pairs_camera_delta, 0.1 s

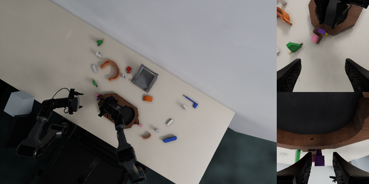R -264 75 1260, -62 -34 71, -56 82 -9, 36. L -386 56 1167, 49 -6 87, -11 99 13, 80. Camera 1314, -1 -8 -100

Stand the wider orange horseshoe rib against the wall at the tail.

R: position x=+24 y=+0 z=-35 rotation rx=+5.7 ry=+2.6 rz=-4.6 grip=+1 | L: position x=+2 y=-18 z=-26 rotation rx=-1.9 ry=-1.7 rz=-5.1 grip=+1
